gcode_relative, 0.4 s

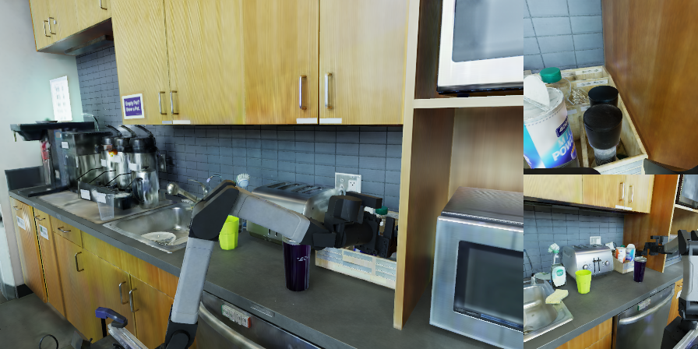R 474 -299 145, 96 -24 -15, -24 -97 -1, 74. Camera -366 -582 503, 76 63 -18, 64 -77 -3

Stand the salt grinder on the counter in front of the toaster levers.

G91 G1 X25.4 Y0.1 Z-5.2 A0.1 B-0.1 C0.5 S74.0
